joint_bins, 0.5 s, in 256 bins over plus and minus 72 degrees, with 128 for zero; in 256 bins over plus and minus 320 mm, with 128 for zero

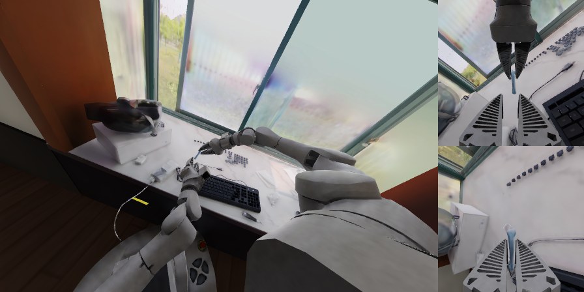R joints -8 -83 -60 -96 153 -31 -26, 580 -309 118, 50 40 -77, -46 -63 -63, 18. L joints 49 0 64 -100 32 46 17, 494 -233 122, 88 -38 -30, -47 -60 -64, 36. Base. Head -29 44. Camera 51 -3 653, 63 -51 -59, -40 -86 31

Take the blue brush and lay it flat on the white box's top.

126 128 128 125 129 134 129 32 127 127 128 130 127 127 128 78 128 128 128 128 128
